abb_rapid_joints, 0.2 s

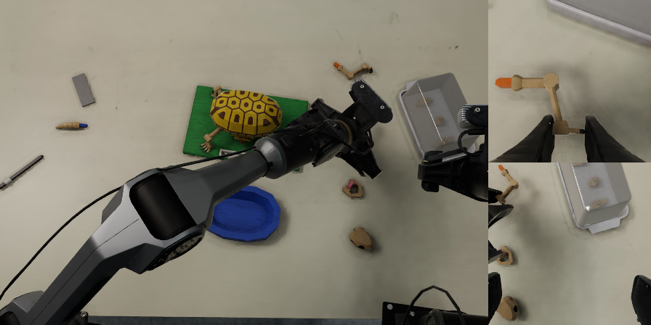R joints -6 58 -43 1 55 -3, 227 -311 196, 41 -2 -91, -6 -100 0, 99. L joints -56 140 -111 0 30 -1, 341 -203 42, 34 -47 -82, -81 -59 1, 23. Camera 7 -7 865, 33 1 -94, 0 -100 -1
T_ROB_R: MoveAbsJ [-5.7,58.3,-42.7,1.4,54.5,-3.0], vmax, fine, tool0;
T_ROB_R: g_MoveTo 98.8;
T_ROB_L: MoveAbsJ [-55.7,140.3,-111.3,0.3,29.7,-1.0], vmax, fine, tool0;
T_ROB_L: g_MoveTo 23.4;

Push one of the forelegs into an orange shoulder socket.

T_ROB_R: g_MoveTo 99.5;
T_ROB_L: MoveAbsJ [-55.7,140.2,-111.3,0.3,29.7,-1.0], vmax, fine, tool0;
T_ROB_L: g_MoveTo 16.1;
